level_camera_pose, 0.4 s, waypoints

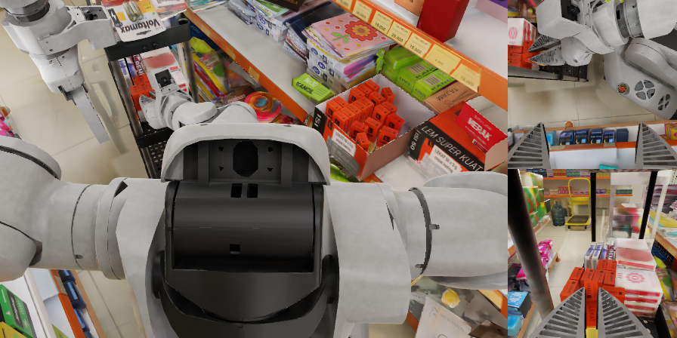R -278 685 785, -52 43 74, 82 2 57, 14. L -317 533 569, 0 99 16, 47 14 -87, 119. Camera 840, -1 78 63, 100 2 0
R431671446448543574582502557014 L421633392500599516547514413119

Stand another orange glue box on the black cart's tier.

R429674449448542574582501557011 L421633392499599516547514413119
